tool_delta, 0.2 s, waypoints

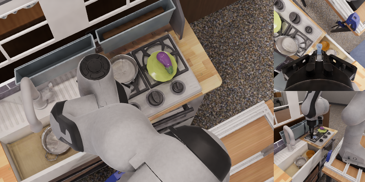R -117 1335 355, -6 100 -1, -38 -4 -92, 16. Camera 1433, 0 96 29, 100 0 0

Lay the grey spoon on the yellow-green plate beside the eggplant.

R549422474504500519484
